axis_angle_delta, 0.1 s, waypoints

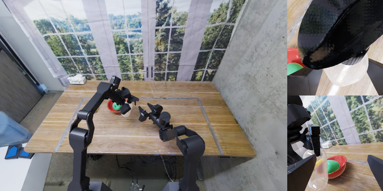R 458 -47 174, 77 63 8, 61 -71 -34, 78. L 471 69 163, 23 -44 -87, -89 -46 0, 57. Camera -64 -42 797, 71 0 -71, 0 -100 0

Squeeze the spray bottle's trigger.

right position: 1.0 0.7 -0.4; rotation: -0.85 -0.29 -0.44 0.5; gripper: 7.8
left position: 0.0 0.1 0.1; rotation: -0.06 -0.35 0.93 0.4; gripper: 1.6
